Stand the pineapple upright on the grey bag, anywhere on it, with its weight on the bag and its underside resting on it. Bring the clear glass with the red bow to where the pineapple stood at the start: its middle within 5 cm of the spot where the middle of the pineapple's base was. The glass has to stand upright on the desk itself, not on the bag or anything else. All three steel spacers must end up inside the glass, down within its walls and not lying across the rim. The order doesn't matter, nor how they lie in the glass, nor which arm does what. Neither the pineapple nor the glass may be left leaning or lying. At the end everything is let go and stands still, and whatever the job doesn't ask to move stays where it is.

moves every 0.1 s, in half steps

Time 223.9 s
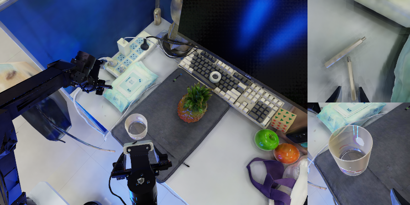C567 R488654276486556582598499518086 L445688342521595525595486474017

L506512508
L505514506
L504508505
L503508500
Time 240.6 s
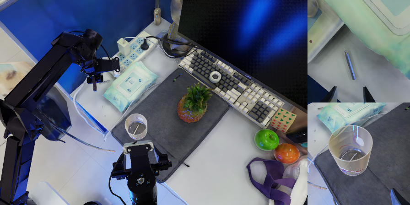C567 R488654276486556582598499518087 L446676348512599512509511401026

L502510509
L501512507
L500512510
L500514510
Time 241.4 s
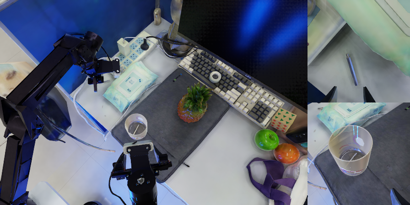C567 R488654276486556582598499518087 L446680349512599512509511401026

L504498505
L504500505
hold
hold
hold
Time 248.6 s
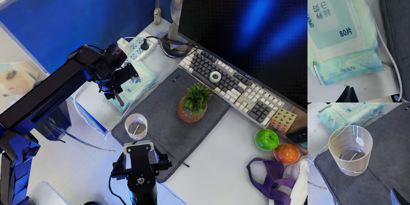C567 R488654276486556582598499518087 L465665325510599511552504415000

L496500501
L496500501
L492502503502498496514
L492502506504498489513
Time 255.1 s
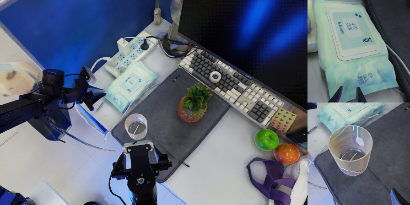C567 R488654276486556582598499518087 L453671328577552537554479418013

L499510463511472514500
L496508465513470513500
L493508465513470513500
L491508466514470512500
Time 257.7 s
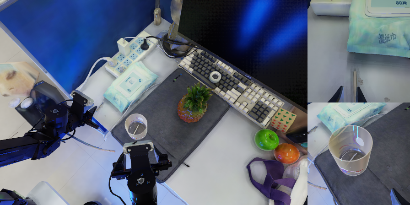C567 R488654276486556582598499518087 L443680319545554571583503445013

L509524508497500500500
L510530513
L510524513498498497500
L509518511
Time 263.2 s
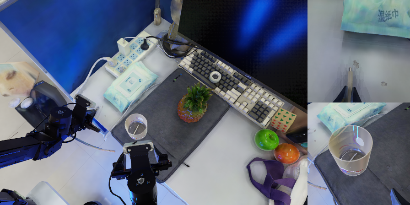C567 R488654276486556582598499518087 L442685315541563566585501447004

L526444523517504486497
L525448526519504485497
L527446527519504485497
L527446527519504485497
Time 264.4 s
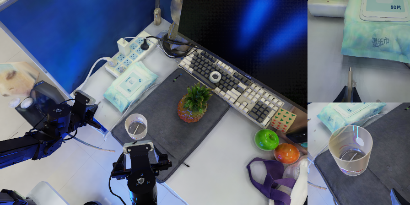C567 R488654276486556582598499518087 L445678318545555570584501446004

hold
L508494494494500502497
L515486490489498506497
L528474481479496512497
L535470473471494518497
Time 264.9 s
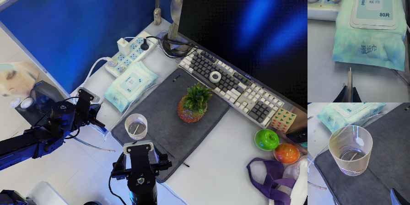C567 R488654276486556582598499518087 L450672317543561566584500445004

L538468465463494521497
L537472460459492525497
L535470457457492526497
L534474456457492526497
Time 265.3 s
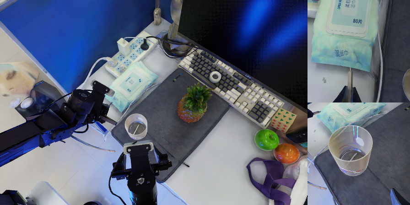C567 R488654276486556582598499518087 L461663312534579552585498448004

L533474454457492526497
L534472456458492528497
L532474457460492527497
L531478455463492527497
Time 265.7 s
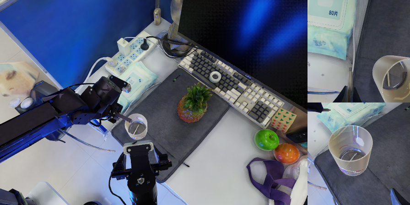C567 R488654276486556582598499518087 L471655306521592533587498451004

L534490453467494523497
L542498449470494521497
L543508451472496519497
L541512452472496519497
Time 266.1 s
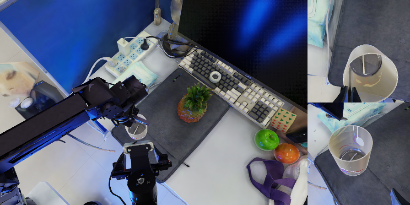C567 R488654276486556582598499518087 L482653299512598518588498453004

L522538463474496518497
L503558472475496517497
L494546487483498514497
L492536493487498510497
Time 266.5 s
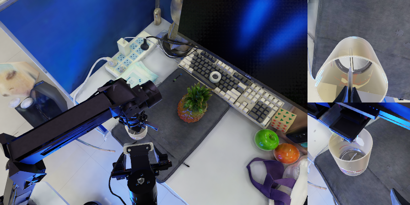C567 R488654276486556582598499518087 L486661295504600507589499454004

L491534495488498507497
L491538495488500507497
L491534495489500509497
L491524495492500506497
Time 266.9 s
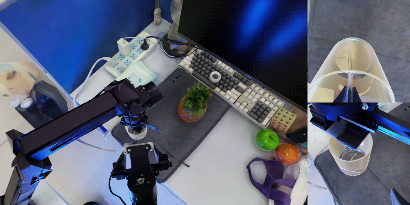C567 R488654276486556582598499518087 L485667295502600501589498455004

L491518495492500506497
L491518495495500507497
L491520495493502508497
L489520496493502508497
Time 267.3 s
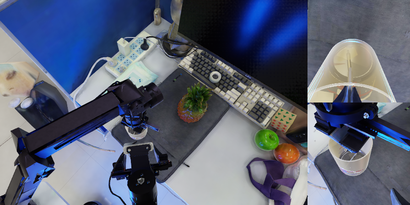C567 R488654276486556582598499518087 L485669295501600500589499455004

L489520496492502506497
L489514496494500505497
L491508495495500504497
L491506495497502505497
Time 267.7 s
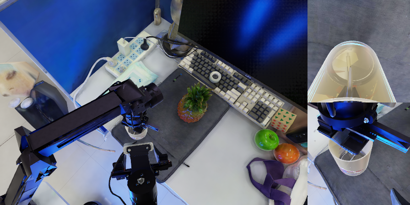C567 R488654276486556582598499518087 L485671295501600498590498455004

L491504495497502505497
L489504493497502505497
L489504493497502505497
L492504496
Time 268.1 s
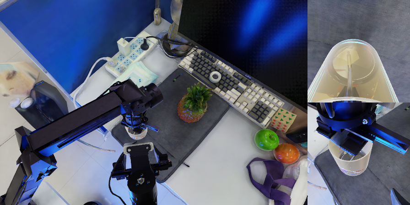C567 R488654276486556582598499518087 L485672294500600497589499455004

L495502497
L496502498
hold
hold
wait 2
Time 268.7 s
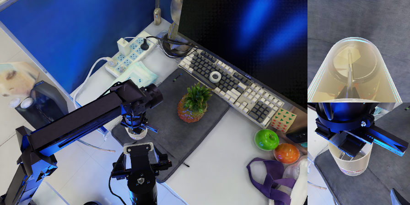C567 R488654276486556582598499518087 L484672294499600496589499455004

L500498500500500500514
L500498500500500500507
hold
hold
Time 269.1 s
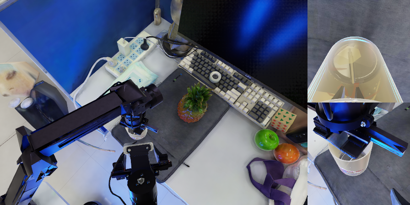C567 R488654276486556582598499518087 L484672294498600496589500455011

hold
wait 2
L501484502506500498500
L501468502512500496500
L500438503523498490500
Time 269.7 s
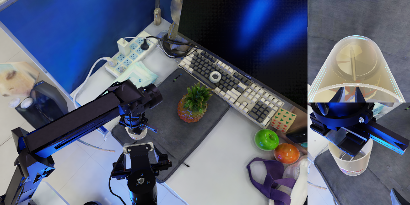C567 R488654276486556582598499518087 L484670294499600498589500454011

L499416506530498484500
L478432517534498481500
L455458527533496484500
L446482535530496486500
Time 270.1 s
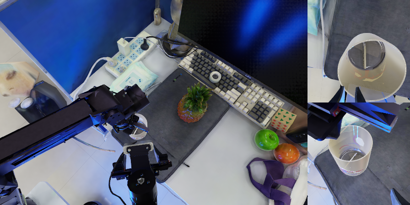C567 R488654276486556582598499518087 L477658296508598518589501455011

L441488539530496486500
L443498535530498486500
L446504532529498485500
L446510532527498486500
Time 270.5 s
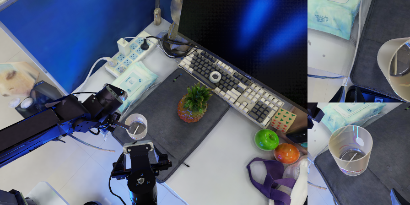C567 R488654276486556582598499518087 L464659300514593533590501457011

L446512532527498486500
L445514531526500487500
L445512531526500487500
L445512531529500488500
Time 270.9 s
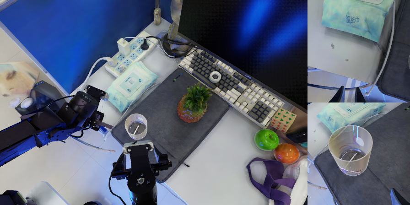C567 R488654276486556582598499518087 L453663304518588545591502459011

L448512531527500486500
L449510530527500486500
L449510530527500486500
L448510528527500486500
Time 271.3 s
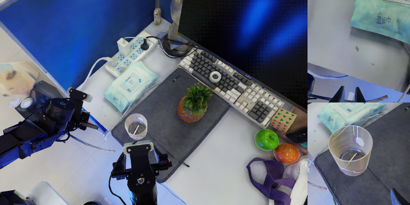C567 R488654276486556582598499518087 L439668308523578558592502461011

L447508529527502486500
L447508529527502486500
L449506530529502488500
L449506530529502488500
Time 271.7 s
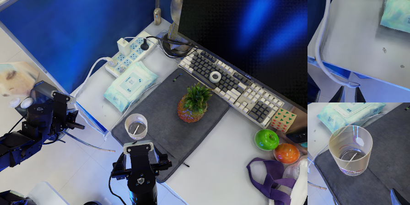C567 R488654276486556582598499518087 L426673312526568568593501463011

L447504529529502488500
L449506532529502488500
L456510535525502490500
L477502526519504492500
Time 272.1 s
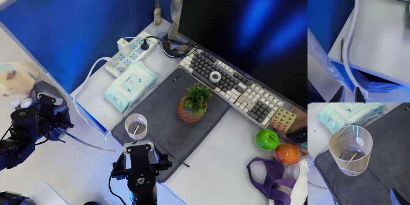C567 R488654276486556582598499518087 L415677317528558577594500465011

L488500527516504495500
L492506529512504496500
L491510527510502497500
L495504527510504497500
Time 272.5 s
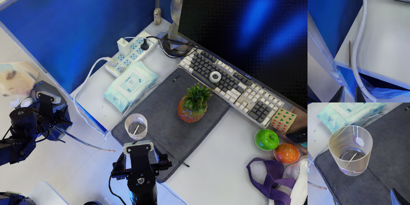C567 R488654276486556582598499518087 L413680321530554579593500464011

L499496521510504497500
L504496518508502497500
L505498516506502498500
L502500516
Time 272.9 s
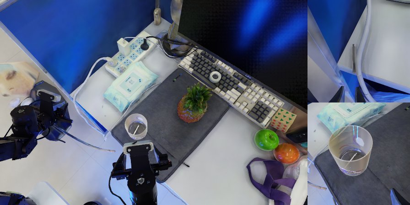C567 R488654276486556582598499518087 L412681323530553579593500464011

L501500517
L504502518506502498500
L504498515506502498500
L505494509
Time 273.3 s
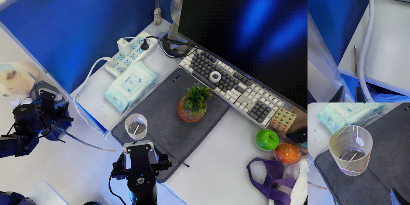C567 R488654276486556582598499518087 L412683325530552580593500464011

L505490506
L505492503
L505494503
L502496503
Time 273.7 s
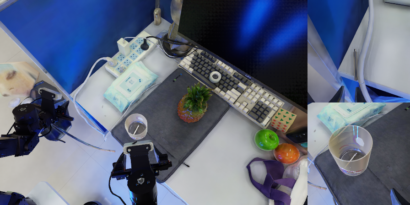C567 R488654276486556582598499518087 L413682326531551580593500464011

hold
hold
hold
hold
L503506510502500499500
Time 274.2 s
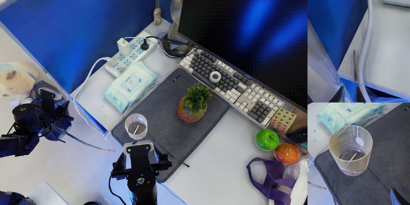C567 R488654276486556582598499518087 L413682326532550580593500463011

L506514521506498498500
L507514528508498497500
L505506529509496498500
L504502525506496498500
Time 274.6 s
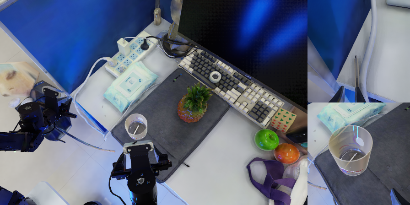C567 R488654276486556582598499518087 L414685330532548582593500464011

L504502518
L504504515
L507504515
L503504510
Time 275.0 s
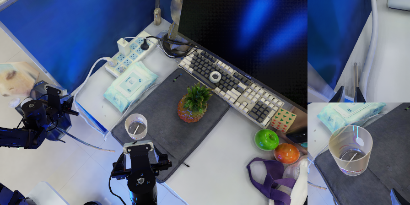C567 R488654276486556582598499518087 L415686333532547583593500464011

L505500503500498500509
L510500500501498502509
L508498501502498499505
hold
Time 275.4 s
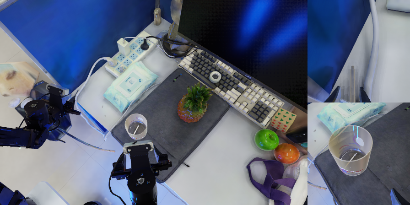C567 R488654276486556582598499518087 L417686334531546583594501465019

hold
hold
hold
L497508500
L497514500
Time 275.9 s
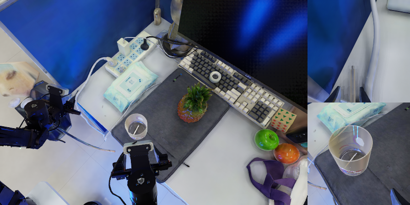C567 R488654276486556582598499518087 L416687334531546583594500465019

L497512500
L497512500
L499516498
L500512497
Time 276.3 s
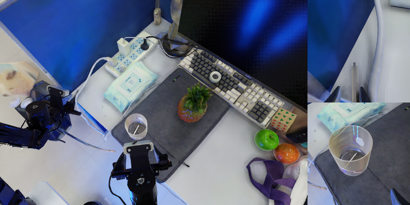C567 R488654276486556582598499518087 L416689334530545584594500466019

L502506499
L500506497
L500506497
L502506496
L500506497
L500506497
L500506497
L500506497
L500506497
L500506497
L500504497
L500504497
L502506496498502501493
L503506495498502501493
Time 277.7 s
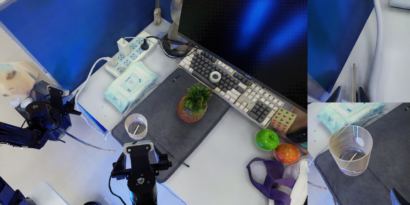C567 R488654276486556582598499518087 L416689334531545584594500465017

L503506495498500501483
L502506496498500501487
L498506497
L498506497
L498506497
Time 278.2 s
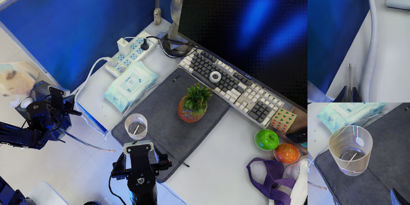C567 R488654276486556582598499518087 L417689334532544584593500464005

L498506497
L498506497
L498504497
L496504498
L498504497
L498506497
L496504498
L496504498
L499504498
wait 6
L497494500
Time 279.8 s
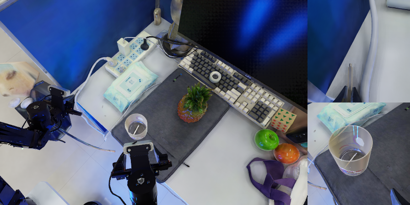C567 R488654276486556582598499518087 L417689334532545584593501464005

L497484500
L497472500
L497462502
L502440506506502498496
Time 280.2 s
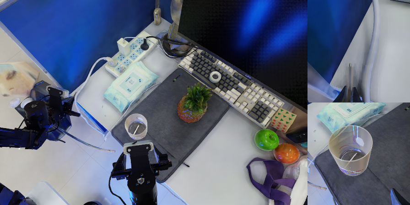C567 R488654276486556582598499518087 L415688331529551581594500466005

L509418511510502497496
L519410518516504495496
L527414522519504495496
L525432521519504495496
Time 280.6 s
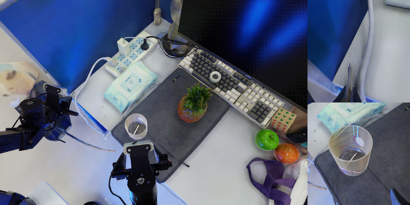C567 R488654276486556582598499518087 L416682329528554579594500466005

L517444525521504494496
L511448527521504491496
L512448529521504491496
L514448527522504493496
